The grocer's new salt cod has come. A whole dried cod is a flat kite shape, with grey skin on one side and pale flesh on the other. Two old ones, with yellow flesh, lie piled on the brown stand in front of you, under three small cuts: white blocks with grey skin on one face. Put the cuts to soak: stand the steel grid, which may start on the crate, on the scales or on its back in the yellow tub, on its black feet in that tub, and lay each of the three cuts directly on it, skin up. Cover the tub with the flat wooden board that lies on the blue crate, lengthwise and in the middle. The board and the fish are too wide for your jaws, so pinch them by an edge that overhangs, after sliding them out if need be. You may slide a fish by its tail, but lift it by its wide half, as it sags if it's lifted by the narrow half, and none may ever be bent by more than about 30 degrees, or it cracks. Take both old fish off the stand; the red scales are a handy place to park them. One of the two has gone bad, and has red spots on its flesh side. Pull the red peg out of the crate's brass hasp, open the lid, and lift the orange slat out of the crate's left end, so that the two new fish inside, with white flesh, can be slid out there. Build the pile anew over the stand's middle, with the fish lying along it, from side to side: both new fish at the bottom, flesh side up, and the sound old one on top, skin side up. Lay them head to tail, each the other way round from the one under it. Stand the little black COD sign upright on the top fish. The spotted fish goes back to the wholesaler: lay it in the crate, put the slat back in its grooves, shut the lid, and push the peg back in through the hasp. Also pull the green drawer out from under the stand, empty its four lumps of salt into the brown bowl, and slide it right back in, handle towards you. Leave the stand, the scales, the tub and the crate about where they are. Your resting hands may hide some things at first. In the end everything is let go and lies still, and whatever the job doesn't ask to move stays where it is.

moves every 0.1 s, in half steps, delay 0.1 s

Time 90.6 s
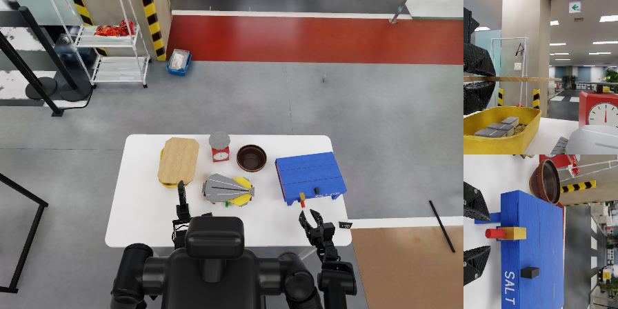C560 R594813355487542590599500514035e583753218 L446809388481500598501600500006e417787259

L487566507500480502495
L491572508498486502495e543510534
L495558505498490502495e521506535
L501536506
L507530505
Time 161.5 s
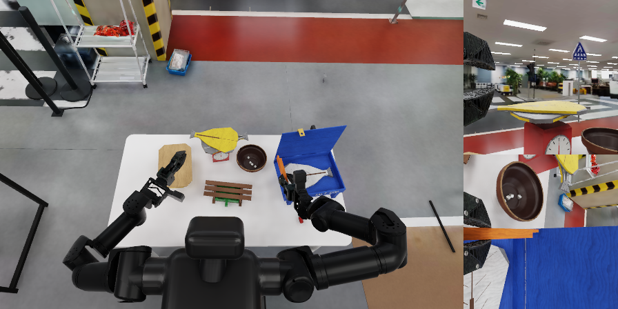C560 R570800392487558581599499516016e622709292 L452785416550500586500600500025e379763286

R452500463
R447516461
R453534469
R450550475
R450562475
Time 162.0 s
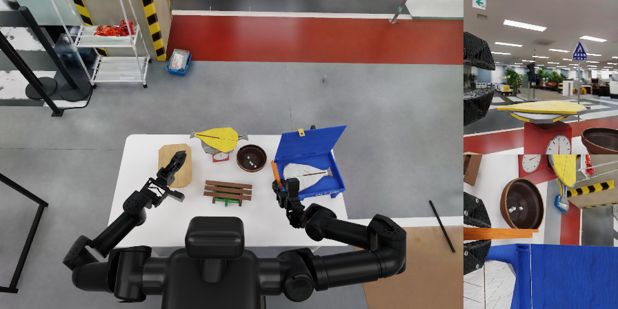C560 R559802386488555582599500514016e621714293 L452785416550500586500600500025e379763286

R463570487
R474574503
R479572508
R484572509
R488574513
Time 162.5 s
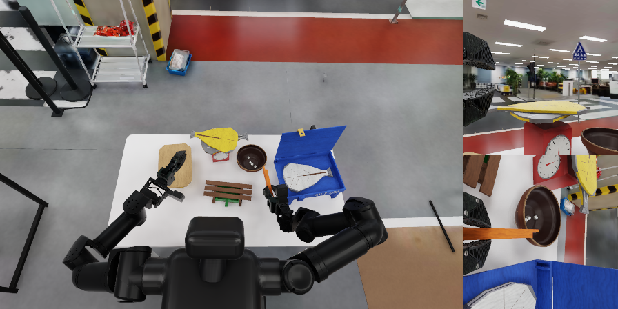C560 R553818387487556582599500516016e613719312 L452785416550500586500600500025e379763286

R494562509
R495564503498500500490
R496570503
R496552499
R498534498
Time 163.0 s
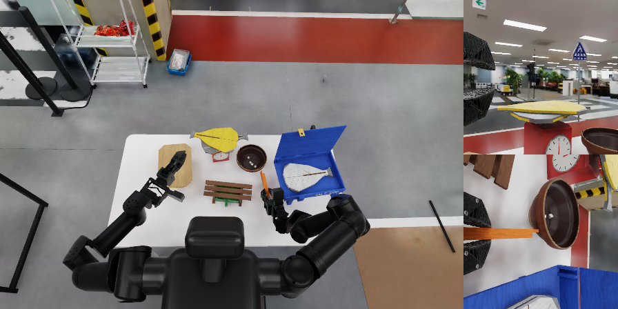C560 R552833388488557581599500515016e607729319 L452785416550500586500600500025e379763286

R498528502
R500522500500500500517
R498510498500500500517
R498500500500500500515
R500500500500500500507
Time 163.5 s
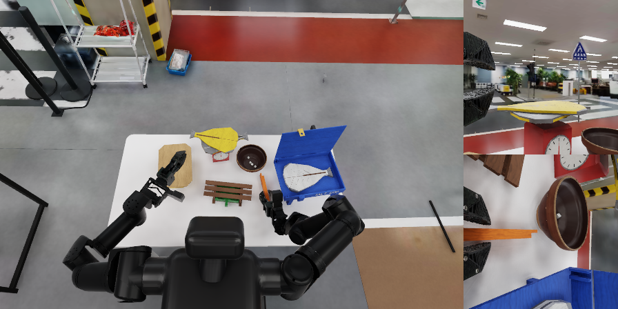C560 R552837388487557581599500515030e605732320 L452785416550500586500600500025e379763286

hold
hold
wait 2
R500456500
R500410500
R501428506
